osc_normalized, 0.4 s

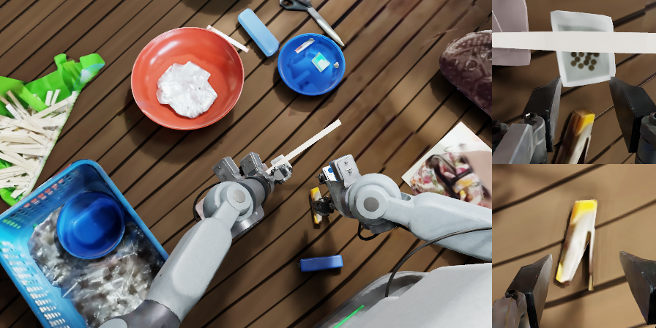R 253 -186 81, 20 2 -98, -22 -97 -6, 52. L 368 -150 77, 6 -60 -80, -7 -80 60, 35. Camera 216 79 1224, 19 -14 -97, -60 -80 0

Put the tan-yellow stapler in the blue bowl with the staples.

[-0.016, 0.039, -0.058, -0.061, 0.117, -0.238, -0.03, 0.000, 0.004, -0.004, 0.000, 0.000, 0.000, 0.44]
